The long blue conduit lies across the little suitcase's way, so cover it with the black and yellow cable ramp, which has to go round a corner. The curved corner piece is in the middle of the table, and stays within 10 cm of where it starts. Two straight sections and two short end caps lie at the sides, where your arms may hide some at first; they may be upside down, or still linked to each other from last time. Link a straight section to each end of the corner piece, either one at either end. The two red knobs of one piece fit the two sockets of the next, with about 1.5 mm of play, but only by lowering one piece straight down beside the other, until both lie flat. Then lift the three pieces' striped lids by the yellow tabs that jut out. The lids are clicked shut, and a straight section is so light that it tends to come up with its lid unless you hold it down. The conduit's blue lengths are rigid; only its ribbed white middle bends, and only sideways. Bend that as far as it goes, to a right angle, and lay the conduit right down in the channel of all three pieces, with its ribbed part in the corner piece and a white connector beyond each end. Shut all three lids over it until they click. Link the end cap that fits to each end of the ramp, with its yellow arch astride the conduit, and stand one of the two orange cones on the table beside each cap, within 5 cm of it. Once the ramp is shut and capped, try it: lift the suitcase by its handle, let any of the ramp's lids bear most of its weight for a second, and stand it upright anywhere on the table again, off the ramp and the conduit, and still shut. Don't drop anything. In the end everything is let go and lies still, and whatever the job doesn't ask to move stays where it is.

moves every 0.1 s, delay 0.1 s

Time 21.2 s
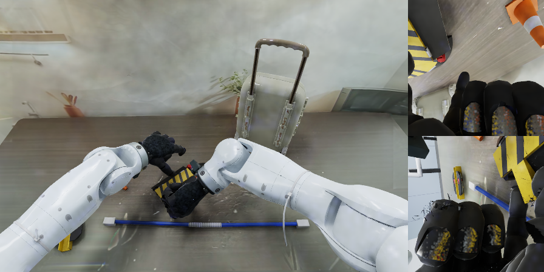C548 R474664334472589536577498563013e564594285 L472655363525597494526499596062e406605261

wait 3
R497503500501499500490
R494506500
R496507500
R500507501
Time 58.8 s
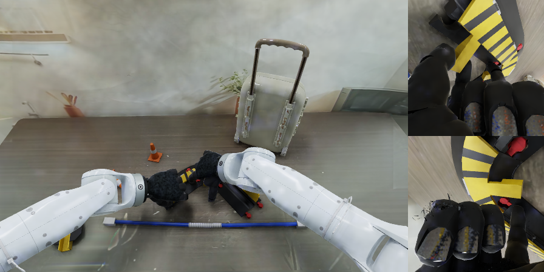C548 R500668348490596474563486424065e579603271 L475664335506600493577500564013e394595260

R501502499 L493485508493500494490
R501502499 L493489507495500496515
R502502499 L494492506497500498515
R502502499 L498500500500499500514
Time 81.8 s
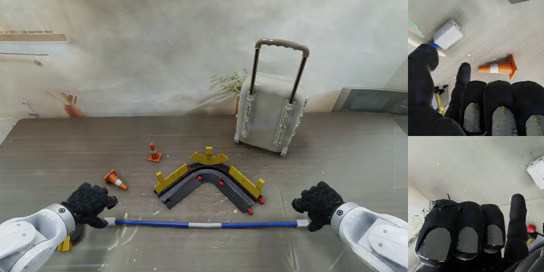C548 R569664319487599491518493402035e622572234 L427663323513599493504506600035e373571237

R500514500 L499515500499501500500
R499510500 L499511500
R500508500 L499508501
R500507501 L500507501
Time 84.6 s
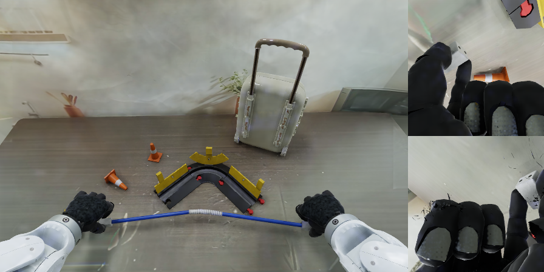C548 R568663313485599495492493401018e621574233 L428663318515599496480507598016e374573236

R492500494500513500490 L508500496500488499490
R490500496500513500490 L510499499500488500490
R490500499500513500490 L511499501500489500490
R488499501500513501490 L513498503501489499490
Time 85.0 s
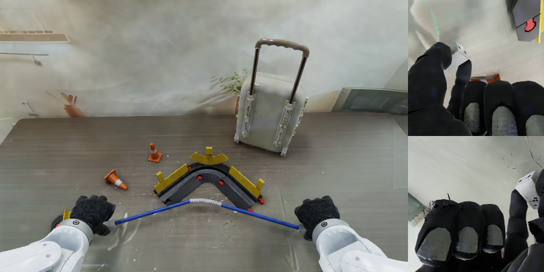C548 R565664312485599497472493404017e617582233 L431663317515599498463507593016e377580236

R486499502500513501490 L514498504501488499490
R485500504500512501490e479533498 L515499506501488499490e517529501
R484500505500512501490e475536496 L516499508501489500490e522535496
R484501505500513501490 L517501507500489499490
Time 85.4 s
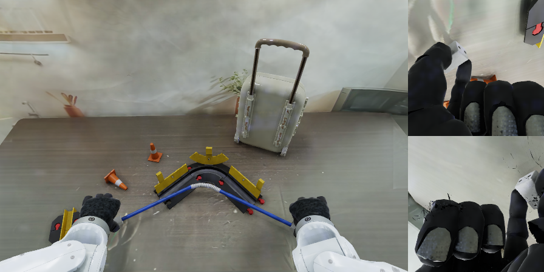C548 R560664313485599500455493411017e610594235 L436663319514599502447506585016e383591237

R484501507501512501490 L515501507500490499490
R488501506501508501490 L510501504499493499490
R490501504500505500490e477522491 L508502504499494499490
R491501504500505500490e474524487 L508501505500495499490e519518494
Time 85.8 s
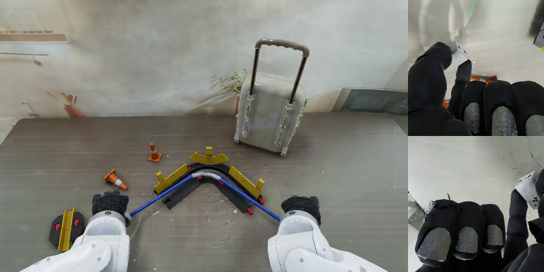C548 R555664316485599503443494418017e601603235 L441664322514599503438506578016e392602235

R493502502499506501490 L508501504500495499490e518516493
R495501503500505500490 L506501503500496499490
R495500504500504500490e480514491 L505500503500497500490
R494501504500503500490e475516487 L505500504500496500490e517513494
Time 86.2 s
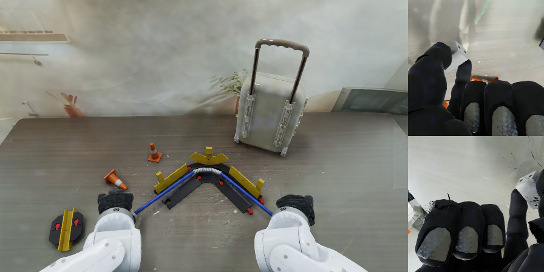C548 R552664317485599503438493422018e593610233 L443664323515599504434507574016e399608233

R495502503500504501490 L507500505501496500490e522516490
R497502501 L503501501
Re494503496
Re496502496
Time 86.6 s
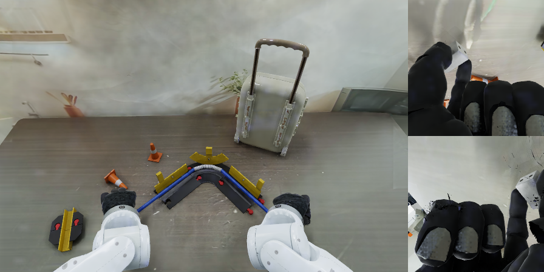C548 R551665317485599504435493424018e587613230 L445664324514599505431506572016e404611232

hold
hold
hold
R501500502 L501500502
R502500503 L502501504500501499490
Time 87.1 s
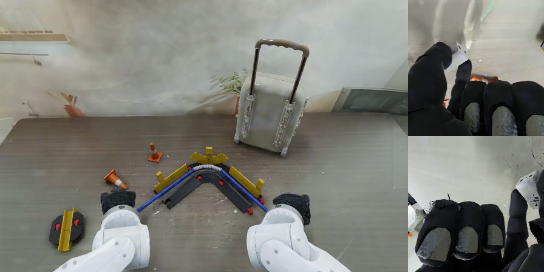C548 R551665318484599504435493424018e586614229 L445665324514599505431506572016e405612231

R502504503e490505492 L502504504e513508490
R501506503e487506490 L501506504e518510486
R500510499 L499510500
R500509499 L499509500
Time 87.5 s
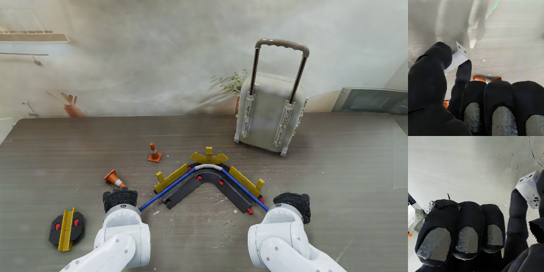C548 R552667319485599504435493424018e584615227 L445667325515599505432507573016e409614228

R500506499 L499506500e515507488
R500506499 L499506500e520508485
R499507500e491504492 L498507499
R499507499e489504491 L498507500
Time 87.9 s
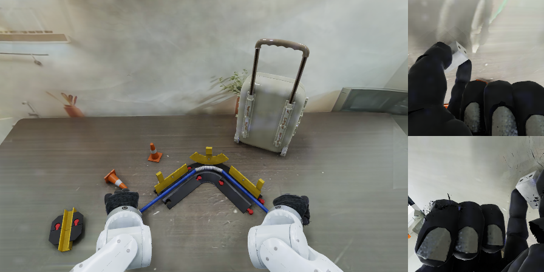C548 R552670319485599504435493424018e582616227 L445669325515599505432507573016e414616224

R501507499 L499506501500501501490e513504490
R501506500501500500490 L499506501e516505488
R500504500 L498504499
L498502499
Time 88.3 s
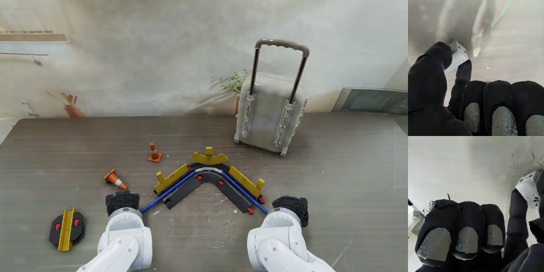C548 R552672319484599505435494424018e580617225 L445671326515599505432507573016e418617222

hold
hold
R500500499500500500514 L499500500501500500514
R500500499500500500506 L499500500501500500509
L499500500500500500506
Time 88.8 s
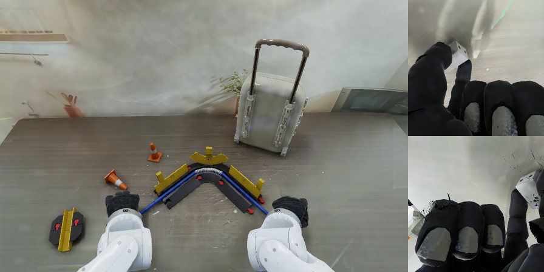C548 R552672319484599505435494424021e580617225 L445671325515599505433506574020e418617221

hold
hold
hold
R500500500500500500517 L499500501500500500517
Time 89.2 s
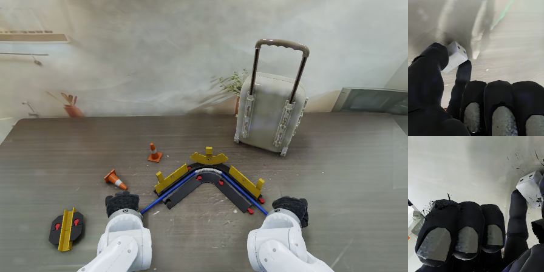C548 R552672319484599505435494424021e580616224 L445671325515599505432507573020e418617221

R500500500500500500517 L500500501500500500517
R500500500500500500508 L500499501500500500508
hold
hold
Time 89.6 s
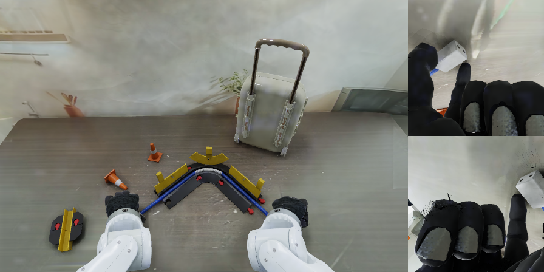C548 R552672319484599505435494424035e580616224 L445671326515599505432507573035e418617221

hold
R500498500 L500498500
R500497500 L500497500
R500487500 L500487500
R500479500 L500479500e506501494
R500476502 L501476501e508502494
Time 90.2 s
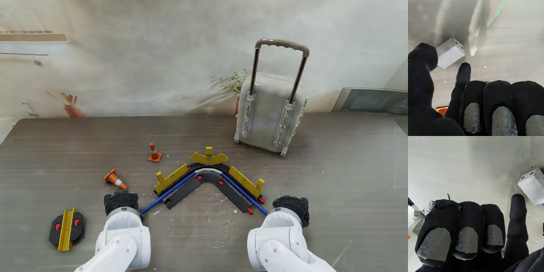C548 R551666318484599504435493424035e581616224 L445665326514599505433506574035e418617221

R501477503e497501499 L501480499
R501486503e496501498 L500488500
R500496501 L500496500
hold
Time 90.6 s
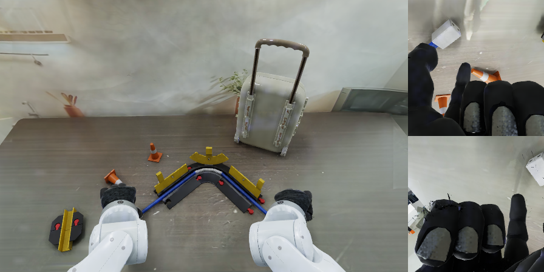C548 R551662319484599505435494424035e580616225 L445661326515599505432507573035e419618221

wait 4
R498487505500499500509 L505490506500502499510
R497474510501498499509 L510481513500505499510
R493459523503497499513 L517471524500508498513
R490454528503496500510 L522469529499511497509
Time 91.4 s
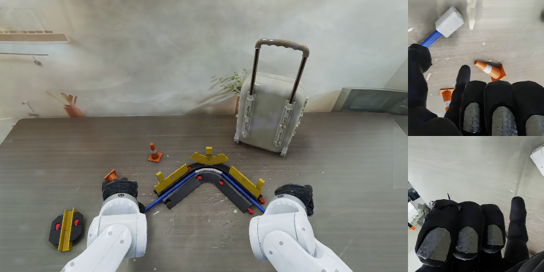C548 R550654322485599504437494422048e579617228 L449655330517599502438509578049e419618226

R489469534505496500507e480507521 L522475532500511497506
R488489534505496499500e477507516 L521485530499510497500
R490501527502497499500 L518493524498509497500
R495514519502497499500 L513506518499506498500
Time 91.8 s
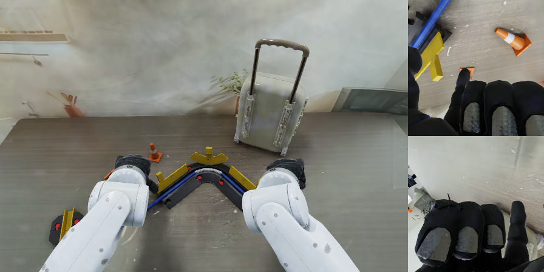C548 R546646335486599509442499419054e573619235 L457648342521598497451513586054e420618237

R495528513 L511519513500505499500
R497523504 L507516505499503500500
R489508492 L510506493
R481499485 L517500484
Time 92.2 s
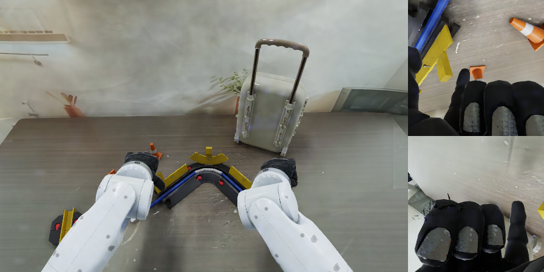C548 R544653337487599510443500418054e571619236 L460652344521598497454513588054e422619239

R473500479 L525503476
R472500478 L526505473
R472507478 L525513474
R474514479e482504481 L523519476
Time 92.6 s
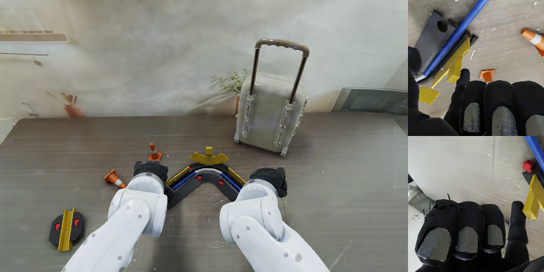C548 R534653329486599510443500418054e567621232 L469654335521598497454513588054e425620234

R479522481e484503481 L518525481
R482528484 L514529485
R489526490 L507525491
R493522494 L504520494
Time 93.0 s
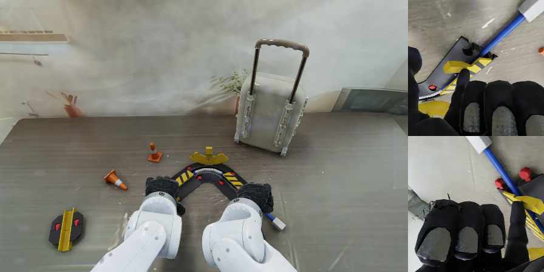C548 R527663323486599510443500418054e562621227 L475664329521598497455513588054e427620230

R497515497 L502513497
R499510498 L502509497
R499504499 L502506497
R499504498 L502505497
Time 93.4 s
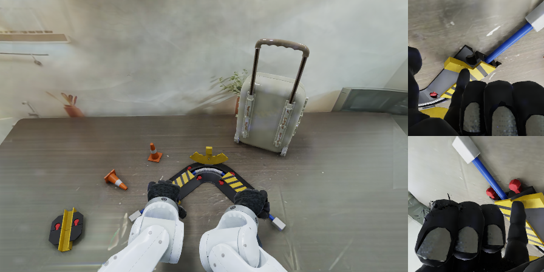C548 R526666323486598510443500418054e561621227 L475666329521598498455512588054e427620229

R499497498 L502495496
R499490498 L502486496
R499480499 L505471506500503499500
R499473501 L508461515500505499500
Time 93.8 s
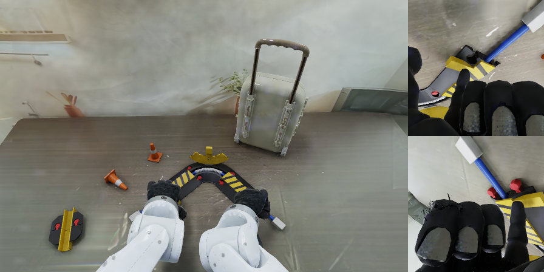C548 R526662322486599508443499418054e561621227 L476659329521598494457515589054e427620232

R499481502 L511463523501507500500
R499492503 L513471526501508500500
R500498501 L514475526501508499500
Re495500495 L508485517501505499500
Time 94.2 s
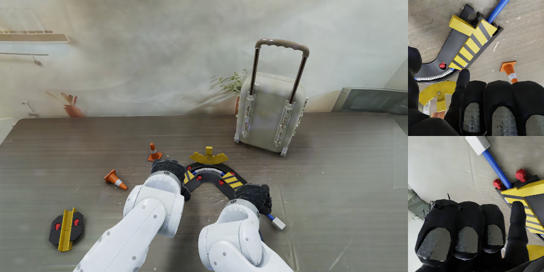C548 R526658322486599509443499418054e561622227 L480648338521598493466514593054e428620241

Re494500495 L509489519500506500500
L513489525499509500500
L515484532501509500500
L509490520501505500500
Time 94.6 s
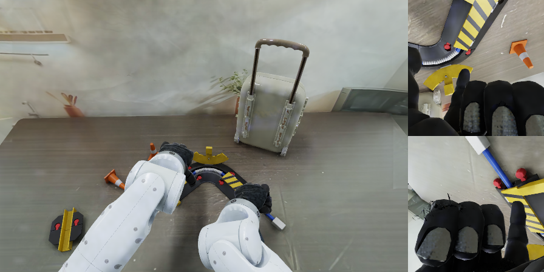C548 R526658322486599509443499418054e560622226 L485643347520598491477514596054e430618250

L510496520500506500500
L515499527500510500500
L516496534501511500500
L509498521500506500500
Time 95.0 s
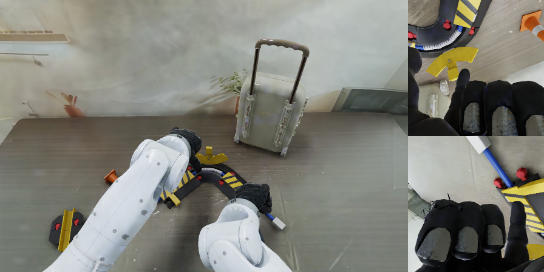C548 R526658322486599509443500418054e560622226 L491642357519598489490513599054e433615259

L508505520499506500500
L514511525499509500500
L515512531500510500500
Re496500496 L509508518500506500500
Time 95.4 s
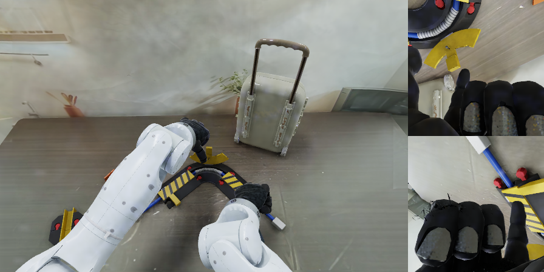C548 R526658322486599509443500418054e560622226 L496644367517598487502513599054e436612267

Re496500495 L505517511500503500500
L508528511500504500500
L504522495499503501500
L499508479
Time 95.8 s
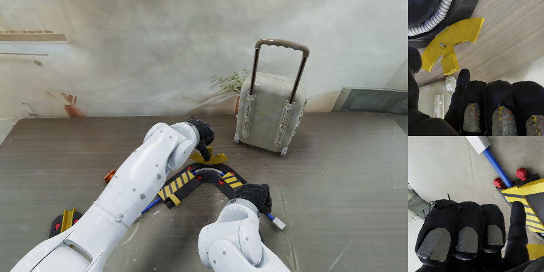C548 R526658322486599509443500418054e559622225 L497652370516598486506513599054e437611269

L499503469
L500504466
L501511466
L501517468
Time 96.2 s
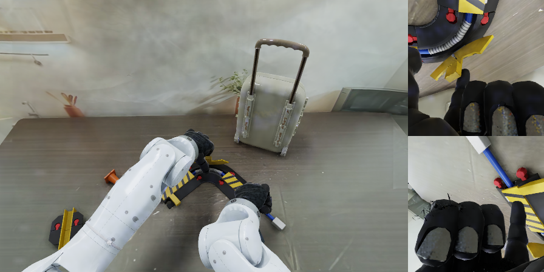C548 R526658322486599509443500418054e559622225 L496654358516598486506513599054e433614261

L500524474
L500527480
L500524488
L500521492
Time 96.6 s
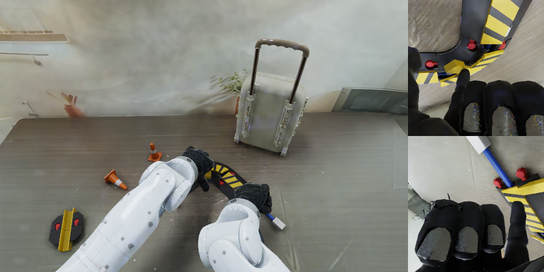C548 R526658322486599509443500418054e559622225 L496663350516598486506513599054e431617254

L500514497
L500511498e497499501
L500506498
L499505497
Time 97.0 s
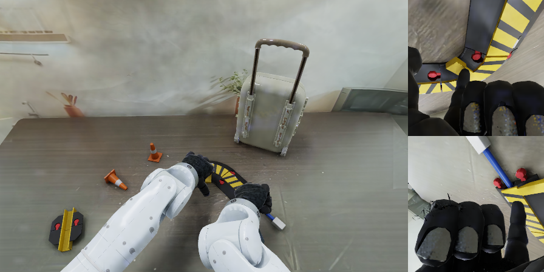C548 R526658322486599509443500418054e559622225 L496666350517598487506512599054e431617253

L499498497
L499492497
L500491498
L502490500
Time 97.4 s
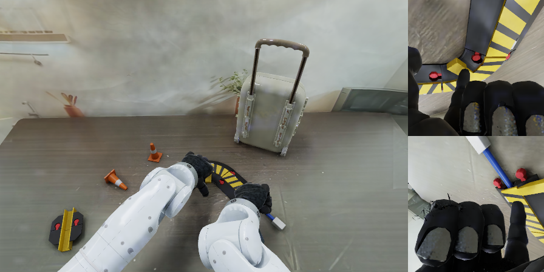C548 R526658322486599509443500418054e559622225 L496664349516598486506513599054e430617254

L501491501
L501490501
L500491501
L500492500
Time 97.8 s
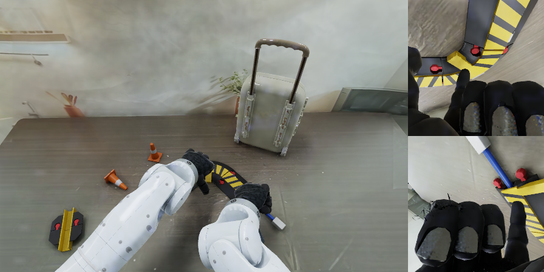C548 R526658322486599509443500418054e559622225 L496661349516598486506513599054e430617254

L500492500
L501494501
L501496501
hold
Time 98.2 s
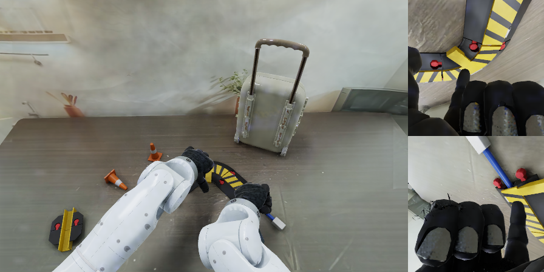C548 R526658322486599509443500418054e559622225 L496658349516598486506513599054e429617254

hold
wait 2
L495500498500503500500
L488500496500505500500
L476500492501508502500
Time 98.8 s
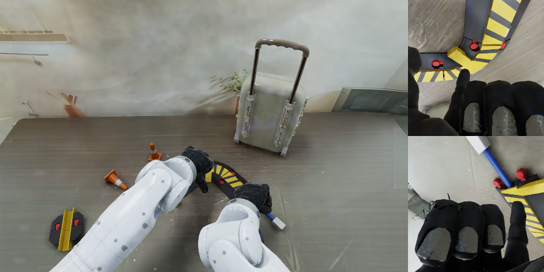C548 R526658322486599509443500418054e559622225 L494658348515598485510513599054e426616254

L469500488501512503500
L473500490501510502500
L474499491502510502500
L471500487501513502500
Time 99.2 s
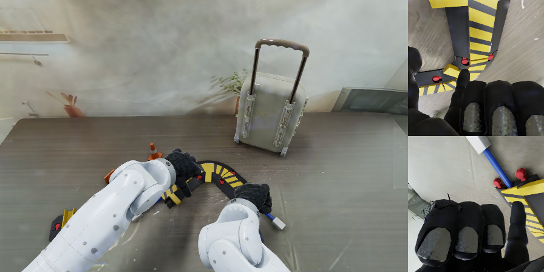C548 R526658322486599509443500418054e559622225 L483658344510598485526512596054e414613251

L469500489501511503500
L470500489502511503495
L469500487501513502495
L469501489501511502500
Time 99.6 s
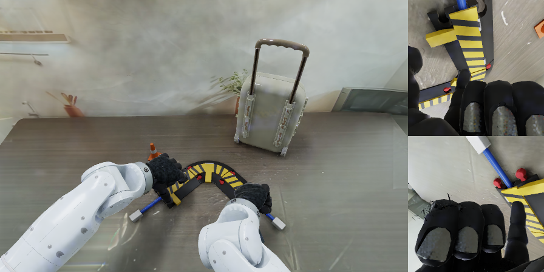C548 R526658322486599509443500418054e559622225 L469657339503599485543512590051e402608247

L470500490501511502500
L469500487501513503500
L469500489501512503500
L469501489501512503500
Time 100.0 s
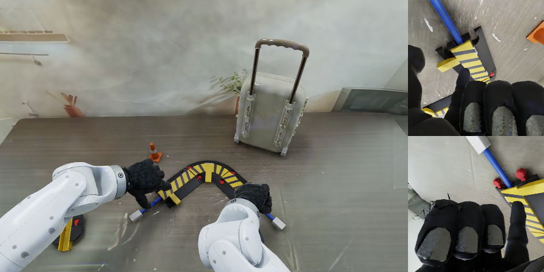C548 R526658322486599509443500418054e559622225 L456656334497599488560511579051e391599244

L467502488501512503500
L468502489501511503500
L469502488500511503500
L467502487500512503500
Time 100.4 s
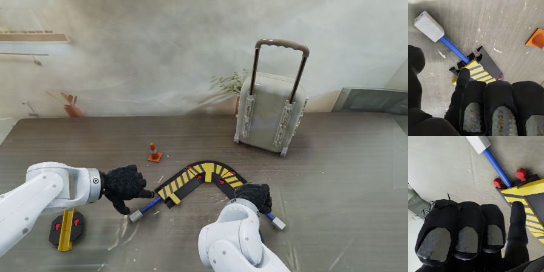C548 R526658322486599509443500418054e559622225 L445656330492599491571512569051e384591243

L469502489501511503500e483474501
L469501489501511502495e484473502
L467501488501513503495
L469501489500511503500
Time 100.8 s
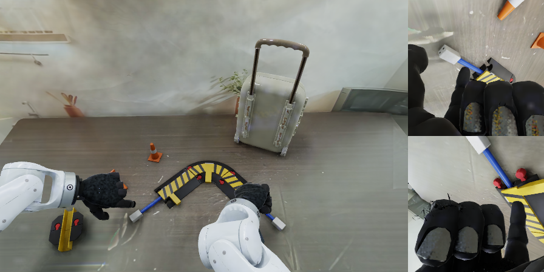C548 R526658322486599509443500418054e559622225 L432656325486599495582514555046e378582243

L470500489501511503500
L467501488501513503500
L469501490500511502500
L474500492500509502500
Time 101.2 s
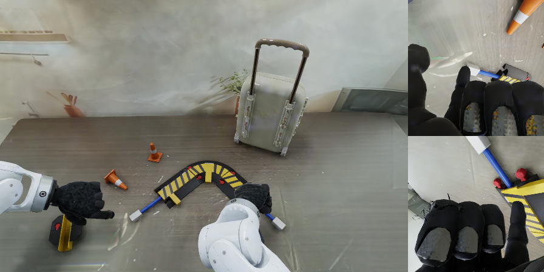C548 R526658322486599509443500418055e559622225 L419656321483598499590517540046e375575243

L478500493501508502500e496487502
L481501494501506501500
L484501494500505502500
L488501495500504501500
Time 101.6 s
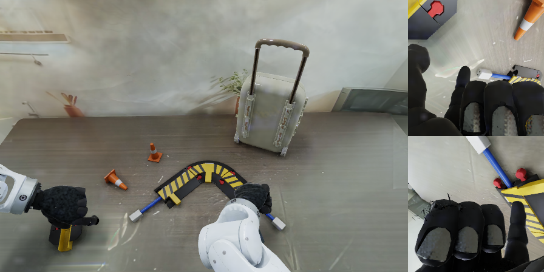C548 R526658322486599509443500418055e559622225 L412656318480598502593518531046e374572244

L491500497501503501500
L491501497500503501500
L492500497500503500500
L492500498500503500500
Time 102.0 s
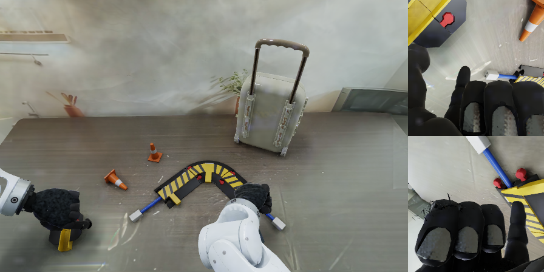C548 R526658322486599509443500418055e559622225 L409656317480598503595519526046e374570244

L492501497500503501500
L494501499
L497501499
hold
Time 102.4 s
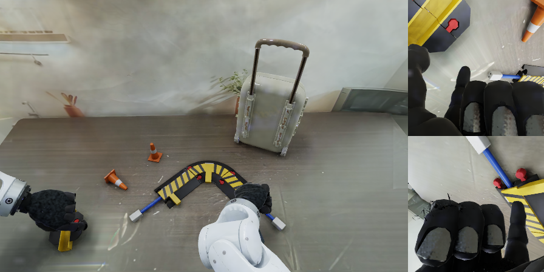C548 R526658322486599509443500418055e559622225 L407656317479598504595519524046e374571244

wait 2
L499507499
L498514500
L500519500500501500500
L500519500
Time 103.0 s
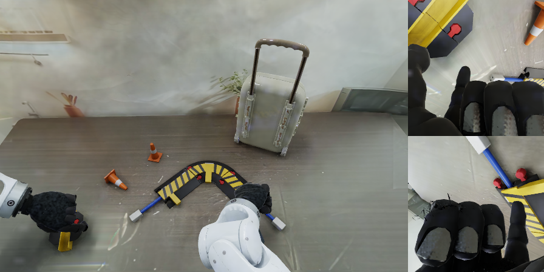C548 R526658322486599509443500418055e559622225 L406661317479598505595520523046e375572245

L500516500
L500513500
L500508500
L500506500
